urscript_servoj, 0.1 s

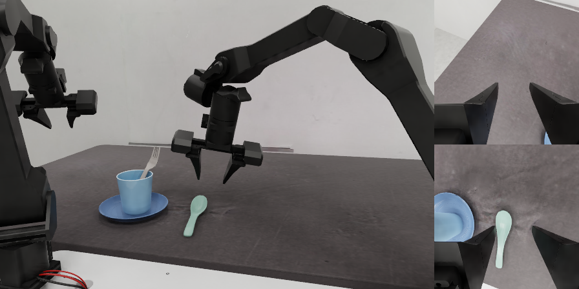R joints 56 123 105 -55 3 44, 281 87 80, 21 21 -95, 20 -96 -17, 52. L joints 30 70 59 -39 3 4, 294 466 183, 59 28 -76, 43 -90 0, 44. Camera -333 -52 289, 96 20 -21, 20 -98 0
servoj([0.9689, 2.1389, 1.8309, -0.9633, 0.0513, 0.7738]) # right
rq_move(100) # right
servoj([0.5273, 1.2138, 1.0292, -0.6841, 0.0574, 0.0630]) # left
rq_move(124) # left

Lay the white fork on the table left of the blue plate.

servoj([0.9147, 1.9446, 1.6453, -0.8911, 0.0211, 0.5725]) # right
rq_move(101) # right
